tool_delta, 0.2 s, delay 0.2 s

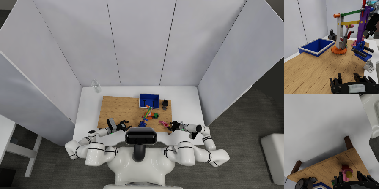R 263 1361 455, -50 79 34, -56 0 -83, 43. L -91 1381 471, 78 45 43, 48 0 -88, 41. Camera 1510, 2 87 48, 100 -2 0

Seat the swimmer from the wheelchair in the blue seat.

R498500516499500500501 L500500500500500500501
